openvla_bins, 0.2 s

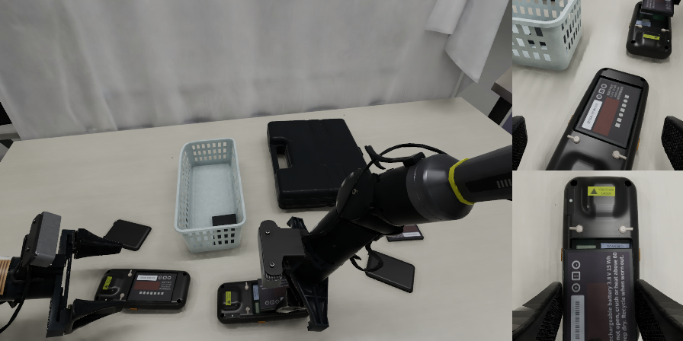R 40 185 472, -41 67 61, -9 -70 71, 50. L -229 168 482, 82 16 54, 33 65 -69, 98. Camera 516, 0 -73 -69

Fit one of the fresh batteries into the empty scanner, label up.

128 128 128 128 128 128 109 128 128 128 128 128 128 255
